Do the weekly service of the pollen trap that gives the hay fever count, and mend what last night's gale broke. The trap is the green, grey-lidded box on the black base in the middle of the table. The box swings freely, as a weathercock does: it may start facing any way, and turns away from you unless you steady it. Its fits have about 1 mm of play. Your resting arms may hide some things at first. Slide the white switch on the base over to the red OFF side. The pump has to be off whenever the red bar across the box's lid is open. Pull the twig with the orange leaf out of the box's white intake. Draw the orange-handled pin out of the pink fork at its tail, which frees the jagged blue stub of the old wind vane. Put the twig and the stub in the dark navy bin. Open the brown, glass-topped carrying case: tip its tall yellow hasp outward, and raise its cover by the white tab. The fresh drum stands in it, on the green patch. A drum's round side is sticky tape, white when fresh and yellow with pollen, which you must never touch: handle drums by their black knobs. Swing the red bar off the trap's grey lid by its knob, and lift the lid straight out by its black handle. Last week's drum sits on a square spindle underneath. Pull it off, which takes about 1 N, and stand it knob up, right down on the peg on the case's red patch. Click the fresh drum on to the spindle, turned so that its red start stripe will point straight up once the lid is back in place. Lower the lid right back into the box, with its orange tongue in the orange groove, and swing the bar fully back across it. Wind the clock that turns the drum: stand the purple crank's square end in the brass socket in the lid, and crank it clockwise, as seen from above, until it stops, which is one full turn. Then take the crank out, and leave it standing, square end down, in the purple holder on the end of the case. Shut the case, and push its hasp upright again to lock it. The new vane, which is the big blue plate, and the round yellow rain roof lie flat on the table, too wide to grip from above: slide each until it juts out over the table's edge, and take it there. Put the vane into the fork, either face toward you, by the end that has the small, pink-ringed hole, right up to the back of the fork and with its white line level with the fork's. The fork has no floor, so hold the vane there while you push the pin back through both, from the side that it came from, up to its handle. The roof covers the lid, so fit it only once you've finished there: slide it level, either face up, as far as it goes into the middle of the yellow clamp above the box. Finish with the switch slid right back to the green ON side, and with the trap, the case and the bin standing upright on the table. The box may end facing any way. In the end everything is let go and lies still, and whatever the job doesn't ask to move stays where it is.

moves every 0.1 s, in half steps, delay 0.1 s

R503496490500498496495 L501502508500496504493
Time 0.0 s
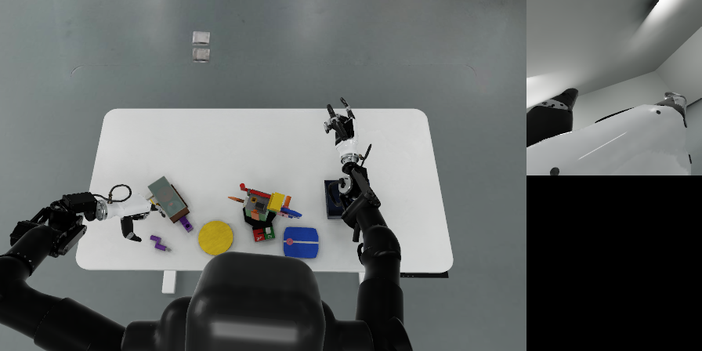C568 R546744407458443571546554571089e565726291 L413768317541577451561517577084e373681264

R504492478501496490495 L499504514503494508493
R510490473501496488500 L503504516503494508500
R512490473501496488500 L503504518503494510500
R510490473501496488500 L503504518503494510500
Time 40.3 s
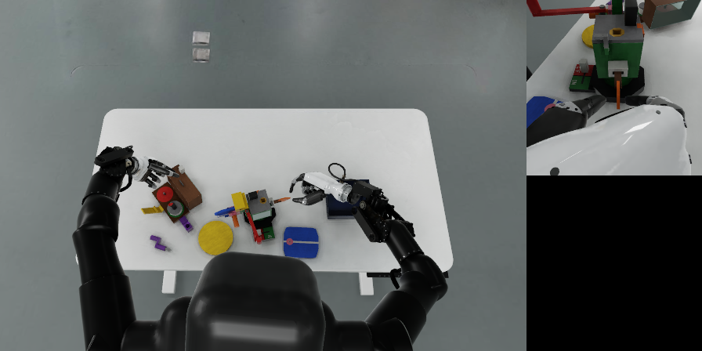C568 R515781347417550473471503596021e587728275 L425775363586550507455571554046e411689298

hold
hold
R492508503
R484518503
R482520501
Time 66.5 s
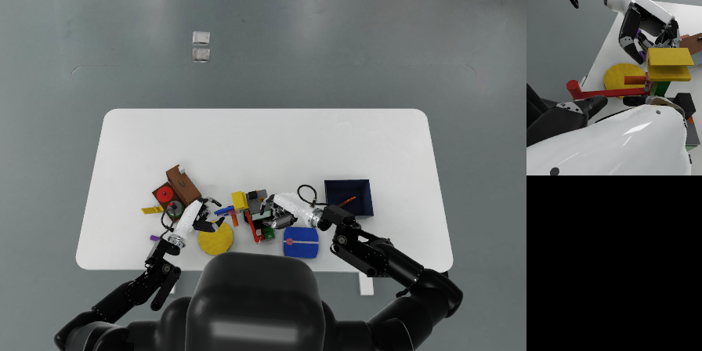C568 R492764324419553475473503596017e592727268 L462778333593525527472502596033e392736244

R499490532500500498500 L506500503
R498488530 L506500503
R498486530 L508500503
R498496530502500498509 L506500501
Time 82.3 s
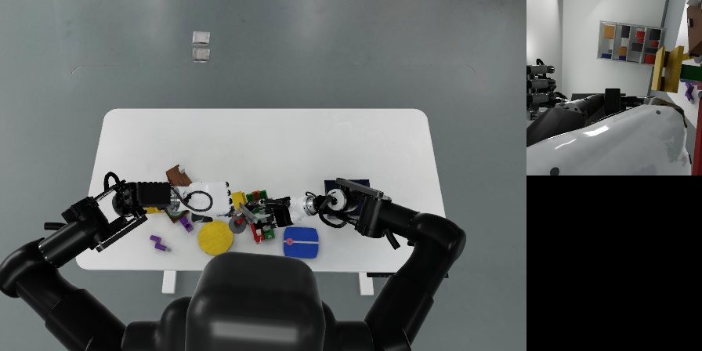C568 R483751328401489512491599511014e585694292 L467732314512597478597493523040e380690275

Re492486505 L516504499507510507500
Re493484507 L518502499506510505500
L518500497504510506500
L516502497504508506500e513478517
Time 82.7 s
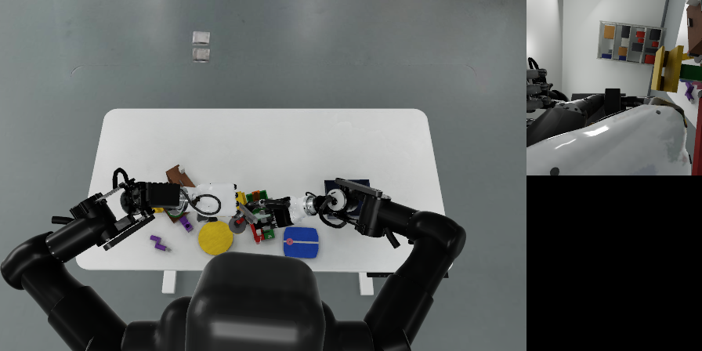C568 R483751328401489512491599511014e584692293 L470732313506598481599497516040e383689279

L514500499504506506500e511474515
L510492503506504503500
L510498501504504504500
L508504499502504504500
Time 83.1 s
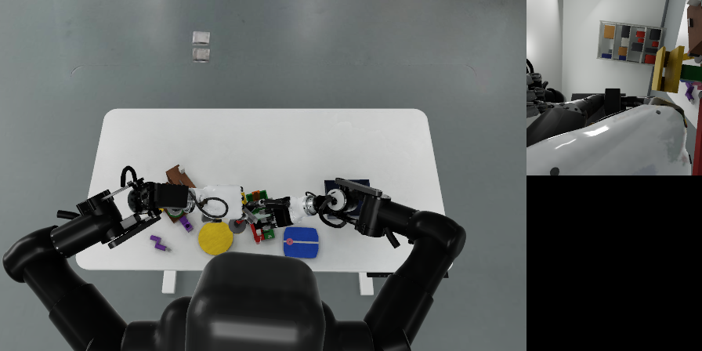C568 R483751328401489512491599511014e584692293 L473733312502599483599500512040e385687281

Re492488505 L510502499502504502500
Re492486505 L508502501502504502500
L506502501e509480507
L506502501502502504500e507478507
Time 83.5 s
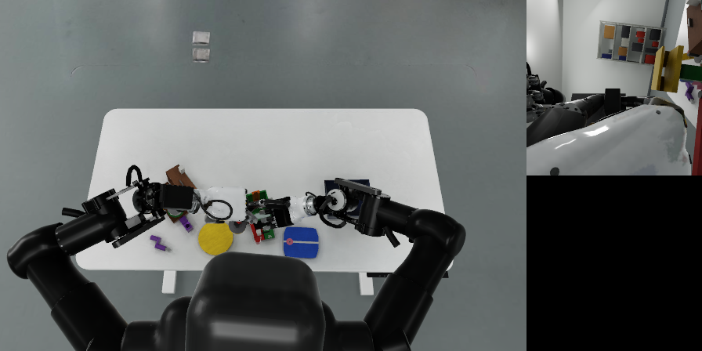C568 R483751328401489512491599511014e583691293 L475734311500599483600501509040e386686283

L505494508506502503500
L506500503
L506502501502502502500
L504502502
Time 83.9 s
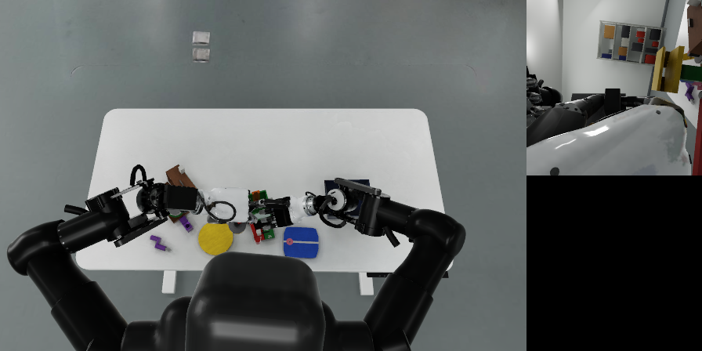C568 R483751328401489512491599511014e583690293 L476734312498599485600503507040e388684284

L504502502500502502500
Re492490505 L504502502500502504500e508482505
Re492488505 L504502502502504504500e508478505
L506494505506504501500
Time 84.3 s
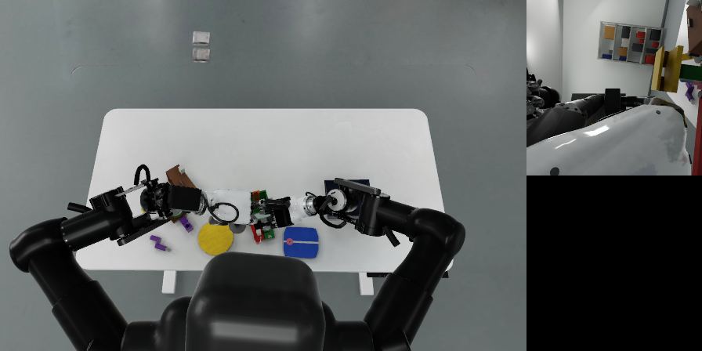C568 R483751328401489512491599511014e583690293 L477735311496599485600505505040e389683285

L506500503
L504502502
hold
hold
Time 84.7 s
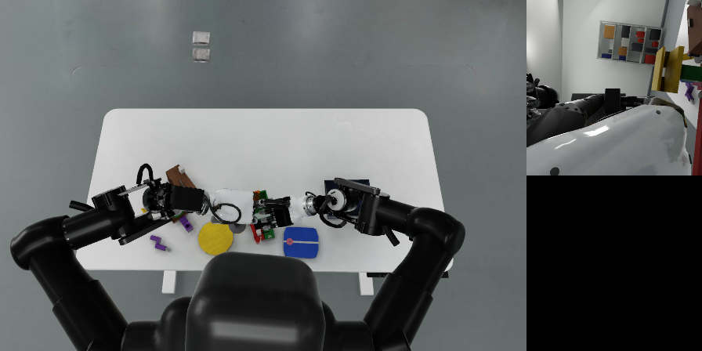C568 R483751328401489512491599511014e582689294 L478734311496599487600505504040e390682286

hold
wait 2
L500506502500500500485
L502512502500500500485
L502514502498498500494
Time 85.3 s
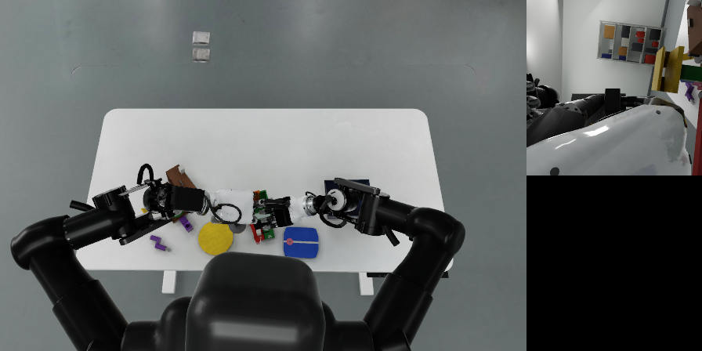C568 R483751328401489512491599511014e582689294 L478735312495599487600505504034e390682286

L500514502
L500514502
L500512504
L500510502500498498500
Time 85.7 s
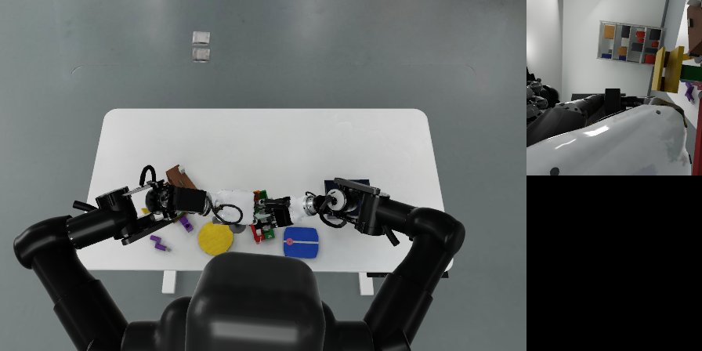C568 R483751328401489512491599511014e582689294 L478738312495599487600505504031e390683286

L500508502e500492500
L500510500e502488500
L500502506
L498502504
